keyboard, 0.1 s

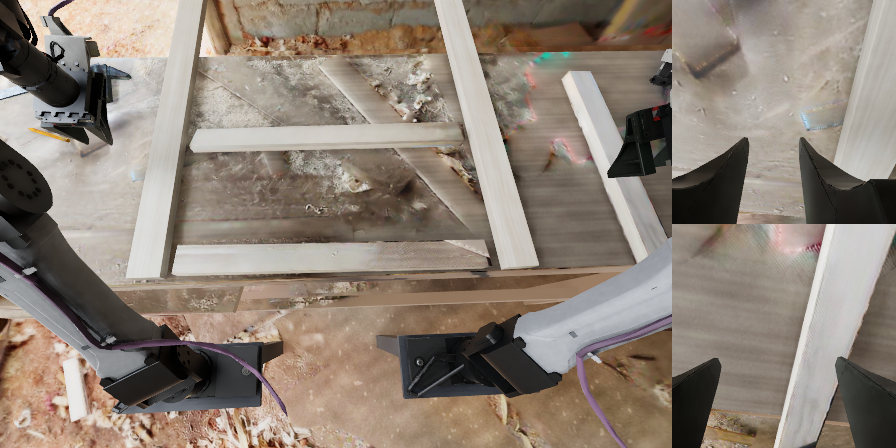R 550 464 279, -5 94 35, 97 -4 24, 86. L -439 484 340, -10 97 20, 99 9 4, 38. Camera 566, 2 94 33, 100 -2 0

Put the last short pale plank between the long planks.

R> d13 r2 w4 e2
